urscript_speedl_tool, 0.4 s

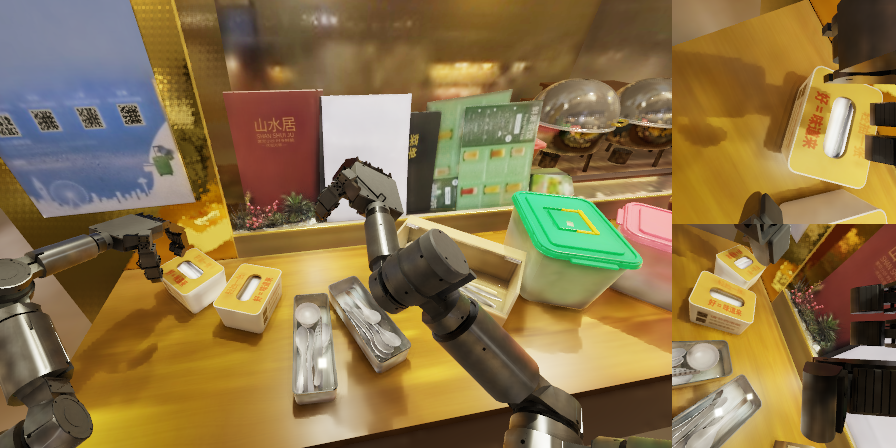R -4 329 539, -66 69 30, -47 -7 -88, 70, tips -59 -53 145, -78 -132 143, -55 -153 142, -6 -90 64. L -439 510 542, 12 97 -20, -16 22 96, 91, tips -60 63 141, -78 163 130, -57 191 129, -11 105 32. Base. Camera 707, 0 58 81, 100 0 0

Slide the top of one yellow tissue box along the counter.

speedl(in_tool([0.000, 0.000, 0.000, 0.00, 0.00, 0.00]), a=5) # right
rq_move(106) # right
set_thumb([0.000, 0.000, 0.000]) # right
set_index([0.000, 0.000, 0.000]) # right
set_middle([0.000, 0.000, 0.000]) # right
set_ring([0.000, 0.000, 0.000]) # right
speedl(in_tool([0.015, 0.014, 0.075, 0.01, 0.00, 0.02]), a=5) # left
rq_move(10) # left
set_thumb([-0.005, -0.033, 0.012]) # left
set_index([-0.030, 0.052, -0.005]) # left
set_middle([-0.030, 0.051, -0.015]) # left
set_ring([0.000, 0.000, 0.000]) # left
set_base([0.000, 0.000, 0.000])
